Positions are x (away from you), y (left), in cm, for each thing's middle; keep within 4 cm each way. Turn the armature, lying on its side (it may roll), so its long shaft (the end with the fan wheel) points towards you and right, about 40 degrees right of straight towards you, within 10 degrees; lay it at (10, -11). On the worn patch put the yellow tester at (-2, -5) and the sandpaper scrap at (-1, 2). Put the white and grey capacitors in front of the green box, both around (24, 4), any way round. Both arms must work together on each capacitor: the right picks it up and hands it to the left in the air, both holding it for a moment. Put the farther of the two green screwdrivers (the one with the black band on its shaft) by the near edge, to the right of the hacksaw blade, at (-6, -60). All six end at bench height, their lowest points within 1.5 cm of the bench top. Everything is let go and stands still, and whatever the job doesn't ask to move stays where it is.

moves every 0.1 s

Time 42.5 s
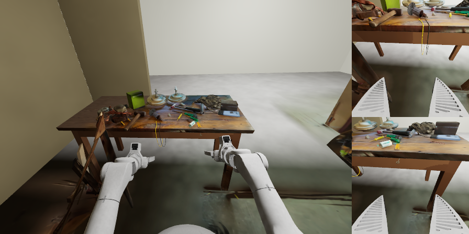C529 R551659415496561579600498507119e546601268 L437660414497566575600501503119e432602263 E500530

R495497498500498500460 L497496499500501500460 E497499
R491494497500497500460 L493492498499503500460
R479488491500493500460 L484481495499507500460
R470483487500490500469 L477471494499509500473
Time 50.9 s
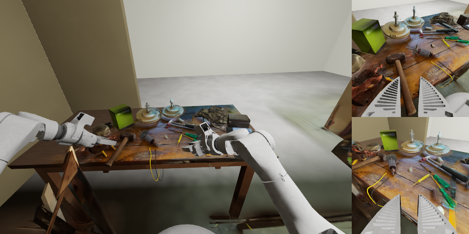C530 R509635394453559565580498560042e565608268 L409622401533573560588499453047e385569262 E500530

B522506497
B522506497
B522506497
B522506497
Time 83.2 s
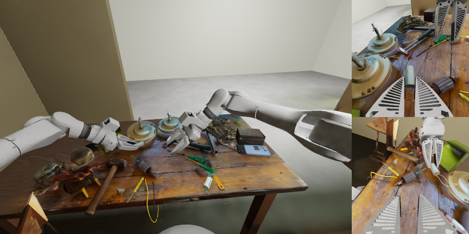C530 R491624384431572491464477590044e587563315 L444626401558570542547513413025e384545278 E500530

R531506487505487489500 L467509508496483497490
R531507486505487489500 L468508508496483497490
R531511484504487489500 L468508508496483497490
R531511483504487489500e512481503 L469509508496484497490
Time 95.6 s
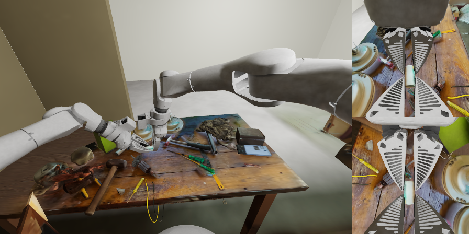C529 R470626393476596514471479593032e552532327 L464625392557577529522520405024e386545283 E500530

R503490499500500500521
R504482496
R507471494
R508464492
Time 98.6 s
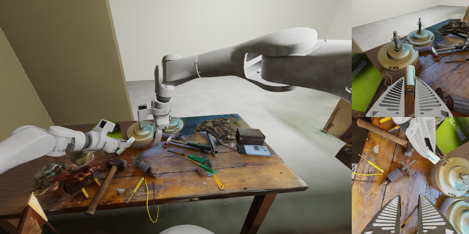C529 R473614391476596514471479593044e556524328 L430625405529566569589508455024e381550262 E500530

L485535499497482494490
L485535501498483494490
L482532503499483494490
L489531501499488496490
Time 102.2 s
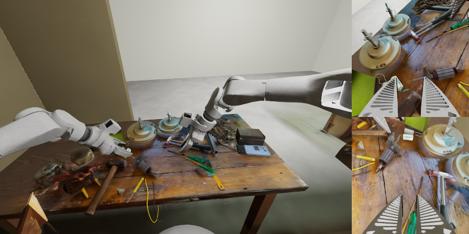C529 R507631390453586520518487598033e601541316 L436626393529582549560524424065e380541268 E500530

R532518500497511509500 L511494498497516510500
R533518499497512509500 L510492500498516510500
R532518499498512509500 L509488503499516509500
R533518499498512508500 L510489501499516509500
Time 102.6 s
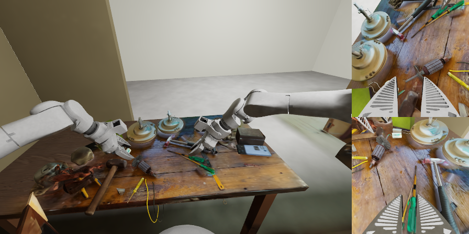C529 R519637390447581525534494594033e611546307 L441627389528589537537526411065e382540276 E500530

R527515499498509506500 L510490501499516510500
R520511500498507505500 L511492500498516510500
R509506500499504503500 L511492500498516510500
R504503501 L512491501498516509500
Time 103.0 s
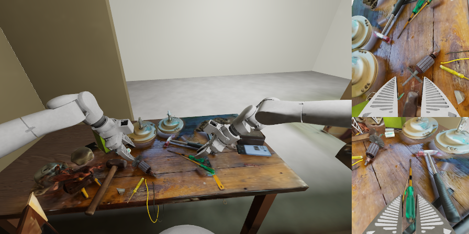C529 R525641389444579527542498591033e616548301 L446628386522594527512525404065e385538284 E500530

L512493500498516509500
L511494500498516510500e511484523
L511496498498517510500e512480524
L509489504499516510500
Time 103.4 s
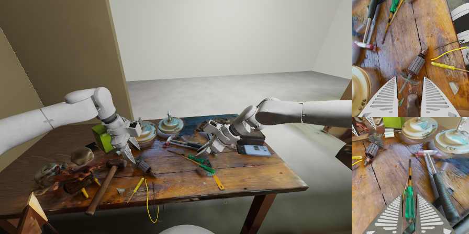C529 R525641390444579527542498591033e616549301 L450630381514598516486518403065e390534293 E500530

L510493503499516510500
L511492504499517510500
L510491504499517510500
L510490505499515509500
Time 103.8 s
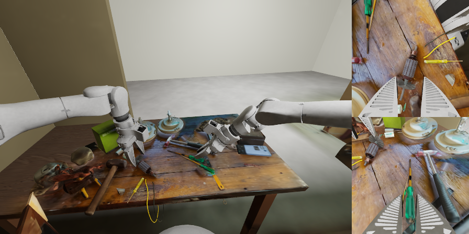C529 R525641390444578527542498591033e616549301 L454632378503600509461510408065e396524303 E500530

L508489506501510505500
L507492505500508504500
L505498500499508505500e514484511
L506497501499507505500
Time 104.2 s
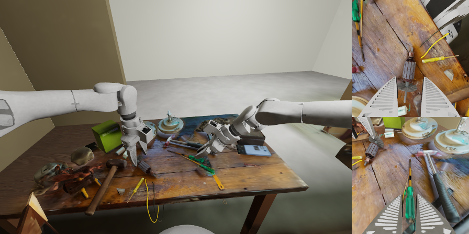C529 R525641390444578527542498591033e616549301 L456632377497600507450505414065e402518308 E500530

L506495503500507504500
L504498501500505503500
L503498501500505503500e513484507
L502499500499506504500e516481508
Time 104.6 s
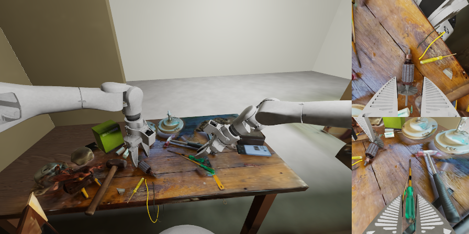C529 R525641390444578527542498591033e616549301 L458633375493600506443501418065e406515310 E500530

L504492506500505503500
L503494506
L500498502
hold
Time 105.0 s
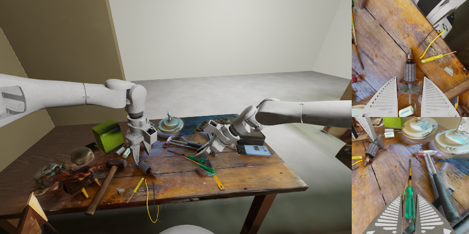C529 R525641390444578527542498591033e616549301 L459632376491599506440500420065e409512312 E500530

L498499500
L498499500
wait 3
L500502500
L500504500
R500504502 L500511501
R499508503499500498500 L500518501e509494505
R499513506498500496500 L500524500e512493506
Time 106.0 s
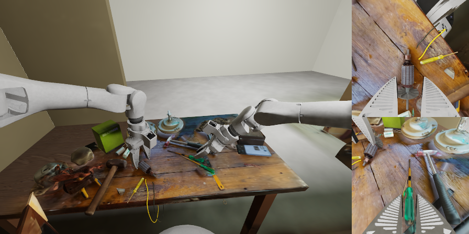C529 R524642391445579527542498591033e614549302 L457638375491599505441498419065e410512313 E500530

R499516507498501495500 L502518505502501500500
R502512508499501497500 L502520504
R505507508 L500525501
R505510504 L500522500e510502506
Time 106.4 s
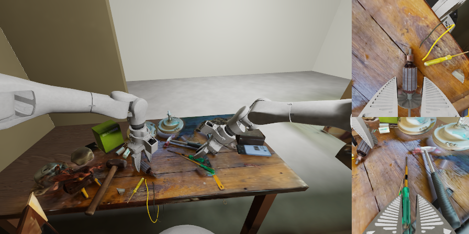C529 R524645394447580527543498590033e611550305 L458646376491599506441499420065e413513315 E500530

R504513501 L500517500500502500500e511498505
R504513498500499498466 L503504504501502500460
R500500500500500500500 L500500500500500500500 B500500500
R500500500500500500520 L500500500500500500519 B500500500
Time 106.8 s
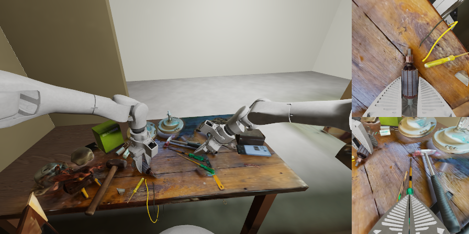C529 R523644395446579527542498591004e611550305 L458649376491599506439499420042e415513316 E500530

R504502499499500499534 L500500501500500500526
R503502499499500499524 L500500501500500500520
R503502499
R503502499
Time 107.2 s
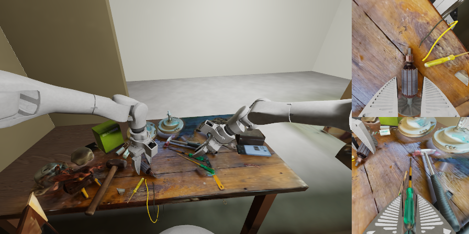C529 R523644395446580527542498591032e611550306 L457649377491599506440499420064e415513316 E500530

R503501499
R503504499499501498505
R503506498499503497505
R502508499499503498500
R501508498
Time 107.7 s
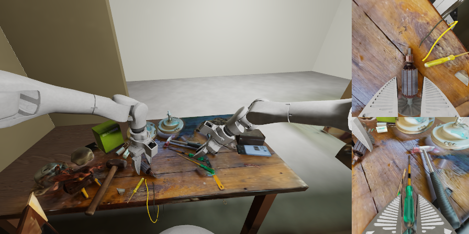C529 R524646395448581528545498589036e610550306 L457649377491599506440499420064e416513317 E500530

R501509499 L501501500e507492502
R501509500 Le507490502
R500506500500500499463 L502497505502500500460
R501504500500500499463 L500499501501500500460
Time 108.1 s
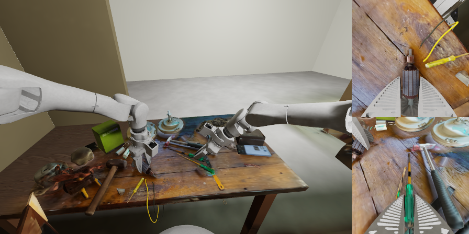C529 R524648394449581528545498589021e610551306 L458649377491599507440500420043e417511317 E500530

R501502500500500499479 L499501499500500500460
R502502500500500499479 L499501499500500500462
R502502500500500499479 L500501499500500500462
R502502500 L500501499500500500462
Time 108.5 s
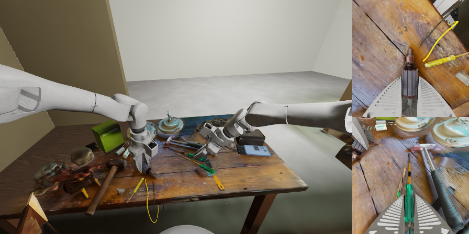C529 R524648394449581528545498589021e610551306 L458649377491599507439500420040e417510317 E500530

R502496500 L500496499
R502489500500500501490 L500491499
R501474500502500503490 L500479500
R499462501503500505490 L500471501
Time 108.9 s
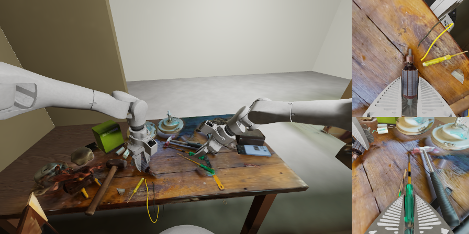C529 R524642394447580528545498589021e612550305 L457644376491599506439499420040e416508316 E500530

R499473502502500503490 L501479502e501483496
R501489502 L501491502e503490499
R499497500 L502496502
R499498499 L503497502
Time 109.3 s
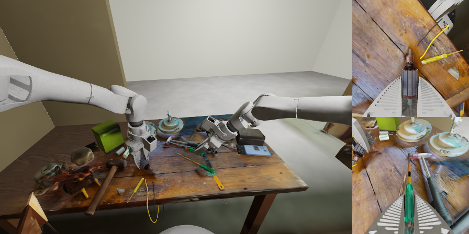C529 R525638394446579529545498589021e614548304 L457641376491599506440499420040e416505315 E500530

R499498499 L502498501
R499498499 L502498501
L502499501
hold
hold
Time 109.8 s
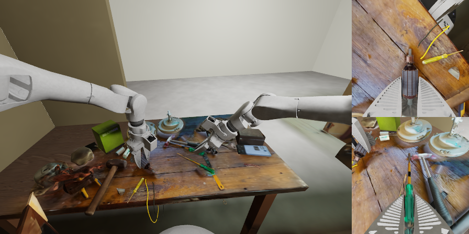C529 R524638394446579529545498589021e614548304 L458641377491599507439500420040e417505315 E500530

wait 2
R503500499 L502499502499500499490
R506500498 L504499505498500498490
R515501495500499500490 L508499510496499496490
R521501492500498500490 L511500512495499494490
